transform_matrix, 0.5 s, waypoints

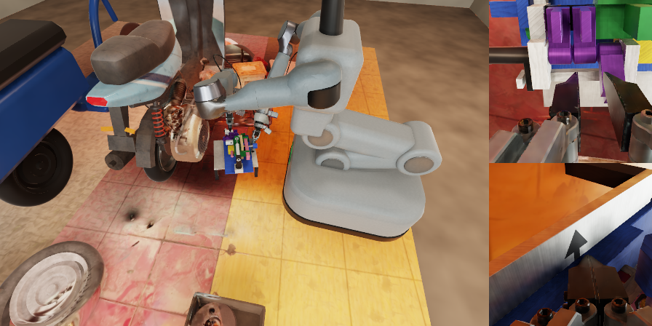R 260 -62 114, 9 74 -66, -23 66 71, 0. L 386 -72 230, 0 1 -100, -34 94 1, 18. Camera 63 880 1126, 16 -63 -76, -97 -25 0
right matrix: -0.968 -0.234 0.094 0.260 -0.088 0.663 0.744 -0.062 -0.236 0.711 -0.662 0.114; gripper: 0.000
left matrix: -0.942 -0.337 0.001 0.386 -0.337 0.942 0.006 -0.072 -0.003 0.006 -1.000 0.230; gripper: 0.018

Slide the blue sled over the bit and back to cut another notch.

right matrix: -0.967 -0.236 0.100 0.273 -0.086 0.663 0.743 -0.059 -0.242 0.710 -0.661 0.115
left matrix: -0.942 -0.336 -0.001 0.385 -0.336 0.942 0.006 -0.072 -0.001 0.006 -1.000 0.230
